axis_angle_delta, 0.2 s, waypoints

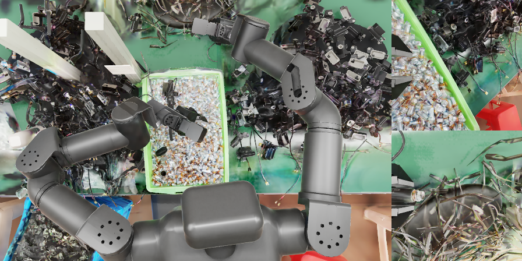R 637 -66 107, 43 25 -87, 89 -29 36, 28. L 285 10 174, -14 -58 -80, -85 49 -20, 27. Camera 190 36 1321, 7 -1 -100, -8 -100 0

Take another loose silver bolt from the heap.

right position: -0.4 0.1 -4.3; rotation: 0.55 0.61 -0.56 1.1; gripper: 0.0
left position: 0.2 0.3 -2.6; rotation: 0.41 0.72 0.56 9.8; gripper: 2.8
